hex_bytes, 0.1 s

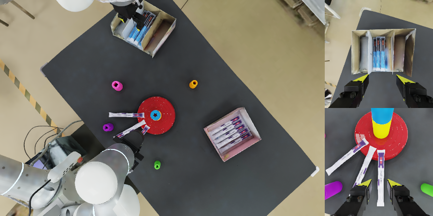R -123 786 -108, 9 99 13, 80 1 -60, 34. L -118 692 365, 0 100 0, 86 0 -51, 59. Camera 845, 0 100 5, 100 0 0

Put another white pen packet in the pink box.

8017F588080080080095A8008008008008008004B2
